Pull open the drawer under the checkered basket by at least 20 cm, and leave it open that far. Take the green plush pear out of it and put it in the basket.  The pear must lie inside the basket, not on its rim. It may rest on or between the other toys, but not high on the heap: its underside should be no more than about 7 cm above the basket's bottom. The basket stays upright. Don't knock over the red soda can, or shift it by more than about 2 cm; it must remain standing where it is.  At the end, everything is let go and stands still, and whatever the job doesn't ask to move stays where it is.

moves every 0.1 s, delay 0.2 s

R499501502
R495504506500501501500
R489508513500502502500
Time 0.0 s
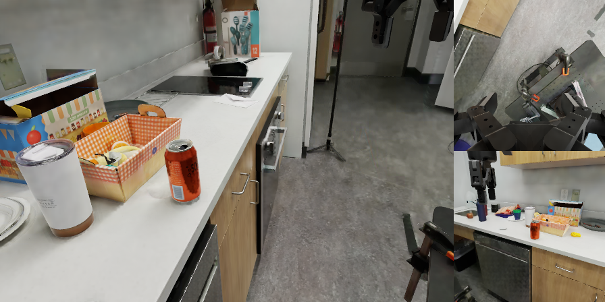C528 R562520354502600499597499524085

R483514521500503504500
R478519528500504505500
R474525534500505506500
R470529539500506507500
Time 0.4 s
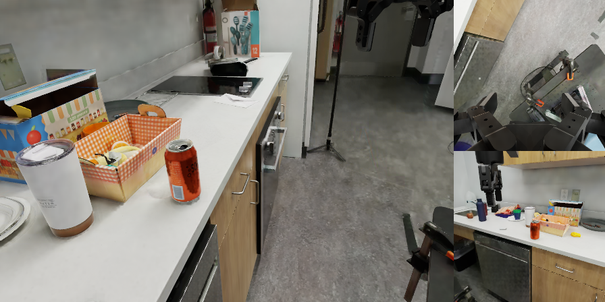C528 R558522359498600499598502522085

R468534543500507508500
R467538546500508509500
R467543549499508510500
R467546551499508511500
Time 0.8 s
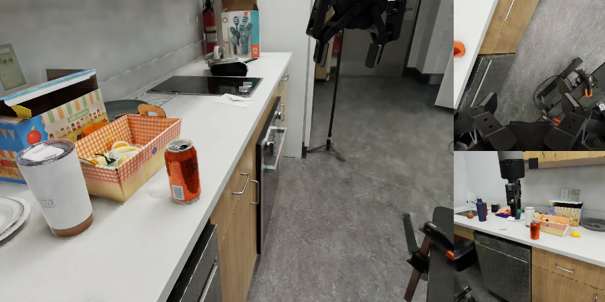C528 R547532374488599501598511515085

R468550551499508512500
R470552550500508512500
R473555549500508512500
R476556547500508512500
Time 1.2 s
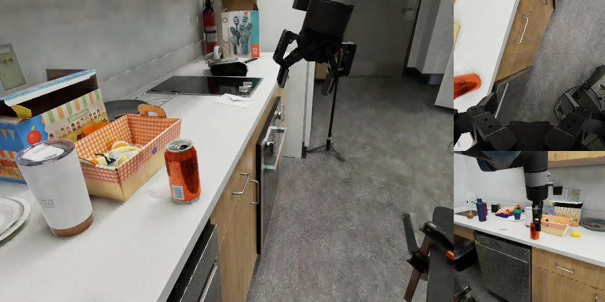C528 R535548394474596504596526505085

R480558543500509513500
R483557539499508513500
R487557534499508513500
R490555530499507513500
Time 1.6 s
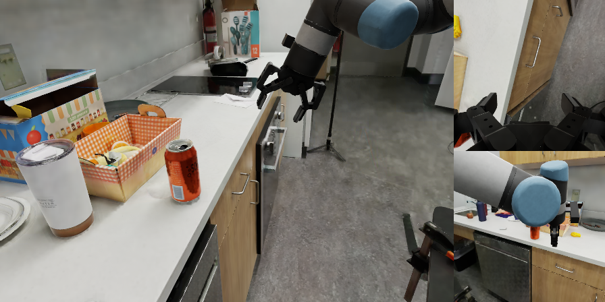C528 R526567411459591509591541496085

R494554524500507513500
R496551519500506512500
R499549514500506512500
R501545509500505512500
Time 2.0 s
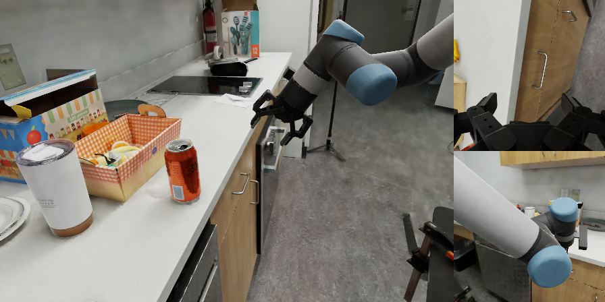C528 R522586422445582514582556489085

R503541504500504512500
R504537500500504510500
R505533497499504510500
R506529495499503509500
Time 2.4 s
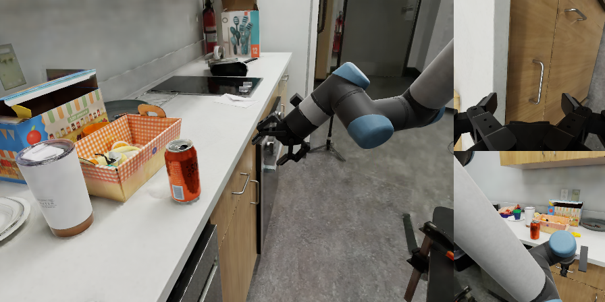C528 R522601426434573518572568486085

R507525493499502509500
R506522491500502507500
R506518490500502506500
R505515491500502505500
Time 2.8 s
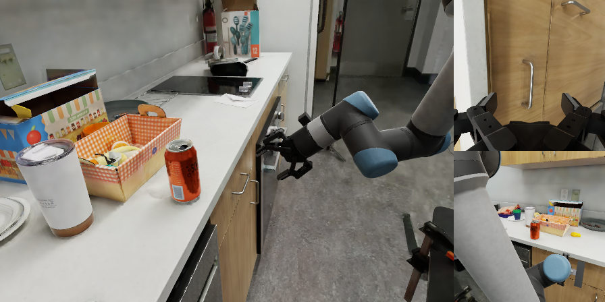C528 R523610425427564521563576484085

R505512492499501504500
R504509493499501503500
R503506495
R502504497
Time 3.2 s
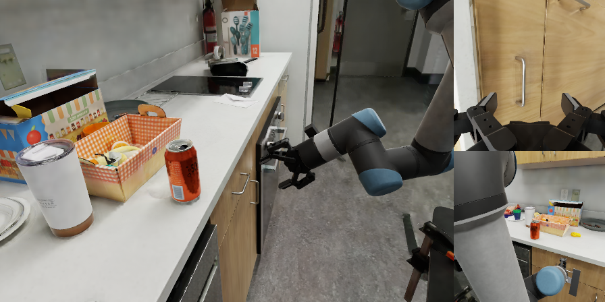C528 R525615422423559523557580484085

R501503498
R501503498
R501503498
R501502499
hold
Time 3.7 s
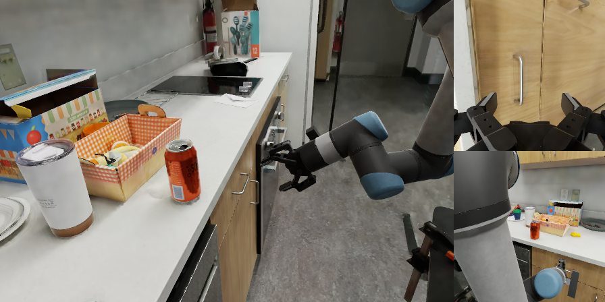C528 R525616422423559523557581483085

hold
R495502501500500501460
R489503503500500501460
R484504504500500500460
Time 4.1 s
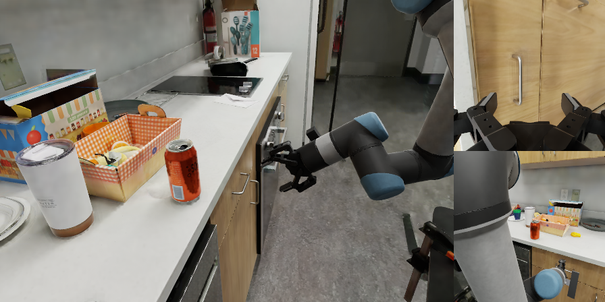C528 R525616421423559523556581483084

R488503503500500500460
R488503502500500500475
R487504502500500500485
R485504503
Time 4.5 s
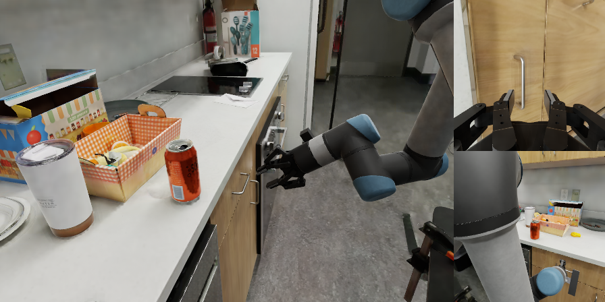C528 R521617423422559523556581483034

R487503503
R489503503
R489504502
R490504502
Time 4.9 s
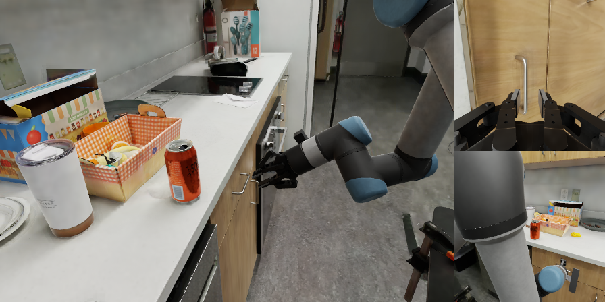C528 R517619424422559523556581482026

R491503502
R492503502
R492503502
R493502501
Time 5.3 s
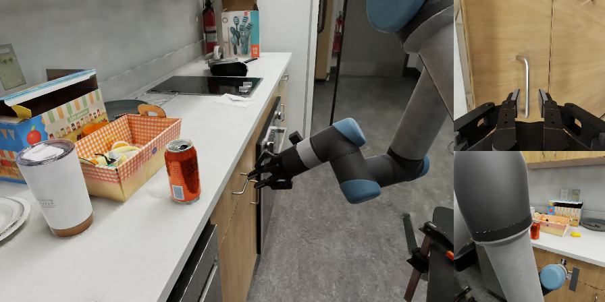C528 R514620425422559523556581482026

R494502501
R495502501
R495502501
R495502501
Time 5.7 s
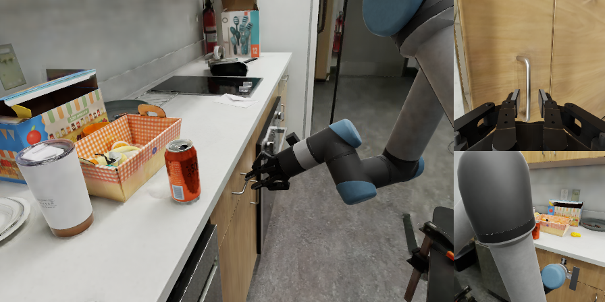C528 R512621425422559523556581482026

R495502501
R495502501
R496501500
R496501500
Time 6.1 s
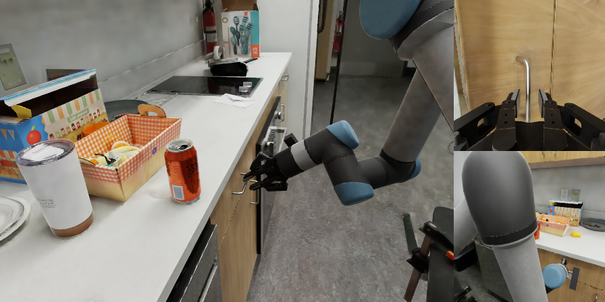C528 R511622426422559523556581482026

R496501500
R496502501
R496502501
R496501501
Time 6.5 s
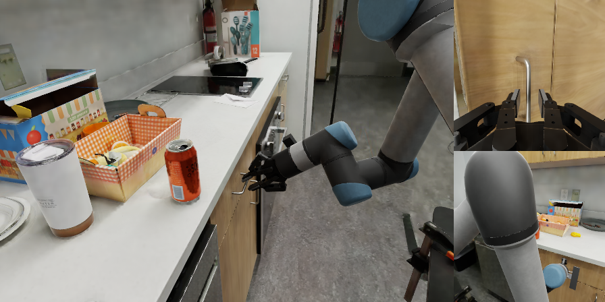C528 R510623426422559523556581482026

R496501500
R496501500
R496501500
R496501501
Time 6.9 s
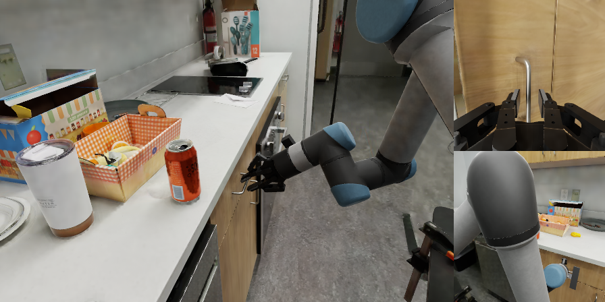C528 R509623426422559523556581482026

R497501501
R497501500
R498500500
R498500500
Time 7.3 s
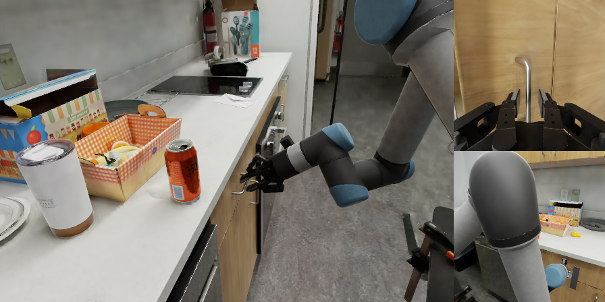C528 R509624426422559523556581482026

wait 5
R500500500500500500474
R500500500500500500474
R500500500500500500476
R500500500500500500492
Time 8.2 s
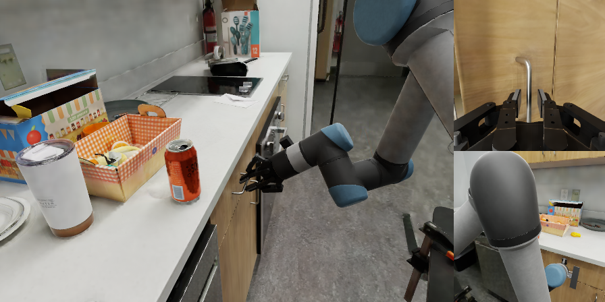C528 R508624426422559523556581483016

R500500499499500500493
R500500499499500500493
hold
hold
hold
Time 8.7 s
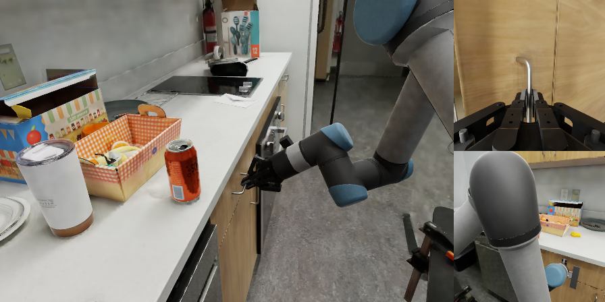C528 R508624426422559523556581483007

hold
R503500499
R505500498
R511500497
R514500496
R517500495
R517500495
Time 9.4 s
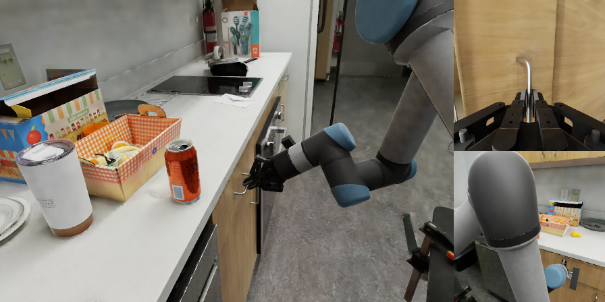C528 R510624426422559523556581483007

R517500495
R517500495
R517500495
R517500495
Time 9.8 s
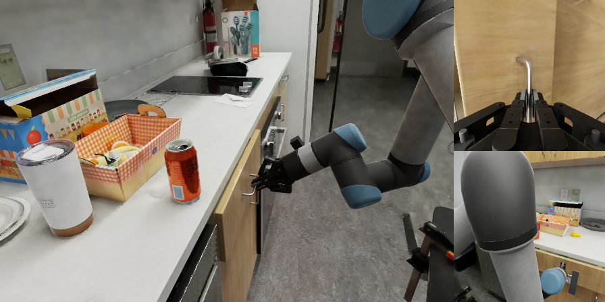C528 R516624424422559523556581483007

R513500496
R513500496
R514500496
R517500495
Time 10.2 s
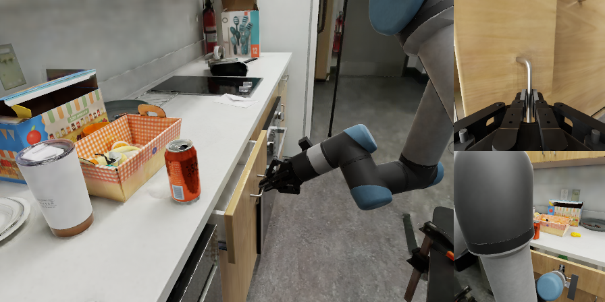C528 R521624422422559523556581483007

R517500495
R518500495
R517500495
R517500495
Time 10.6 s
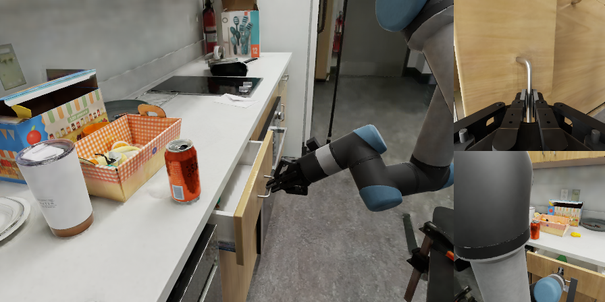C528 R526624421422559523556581483007

R517500495
R514500496
R513500496
R514500496
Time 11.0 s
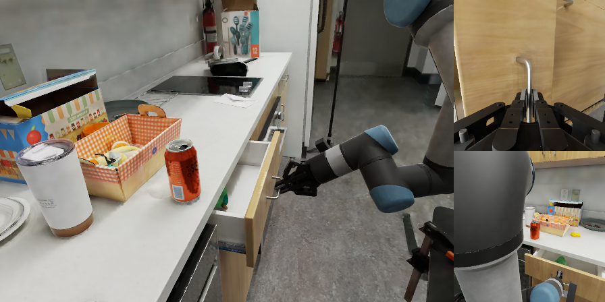C528 R532624419422559523556581483007

R517500495
R517500495
R517500495
R517500495
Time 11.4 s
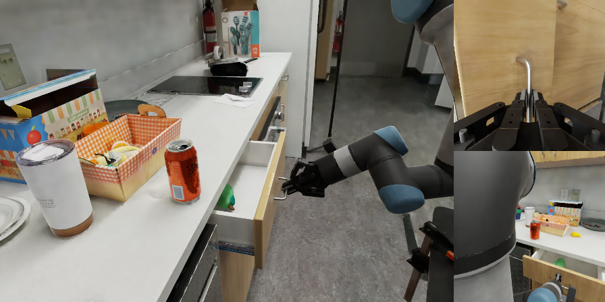C528 R537624418422559523556581483007

R517500495
R517500495
R513500496
R513500496
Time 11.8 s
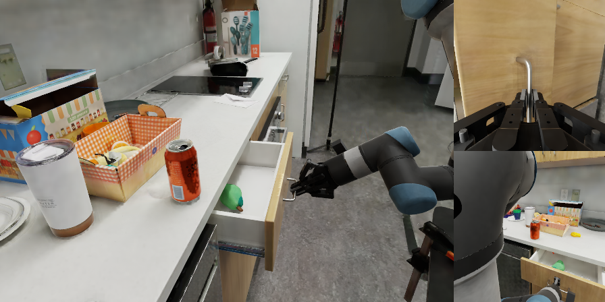C528 R543624416422559523556581483007

R514500496
R518500495
R517500495
R517500496
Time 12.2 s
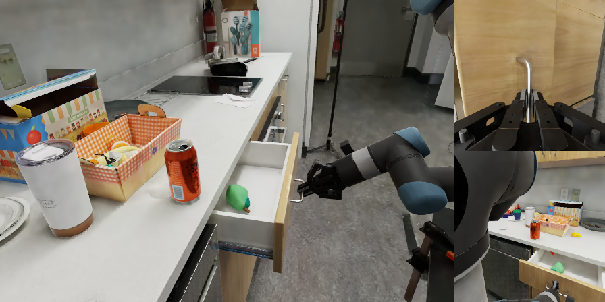C528 R547624415422559523556581483007

R517500496
R518500495
R518500496
R513500497
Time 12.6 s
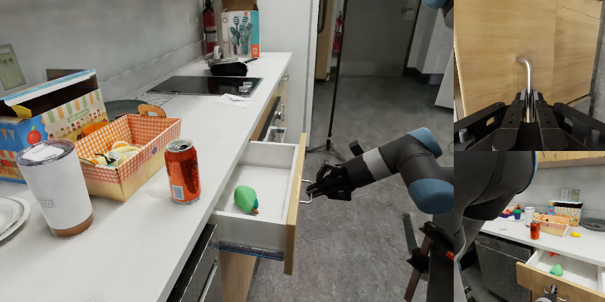C528 R553624413422559523556581483007

R512500497
R512500497
R514500497
R512500497
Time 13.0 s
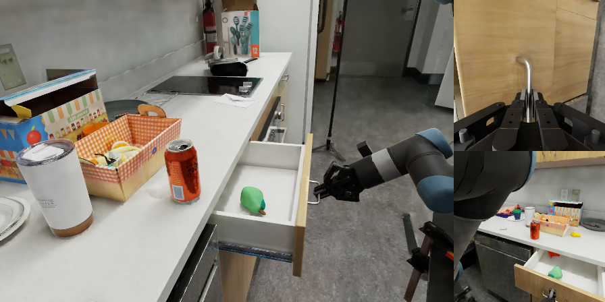C528 R558624411422559523556581483007

R511500497
R510500498
R510500498
R509500498
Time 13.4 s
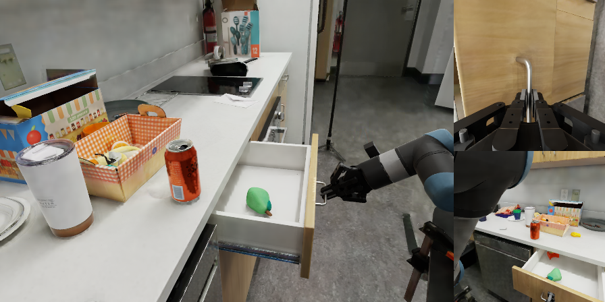C528 R561624410422559523556581483007

R508500498
R507500499
R507500499
R506500499
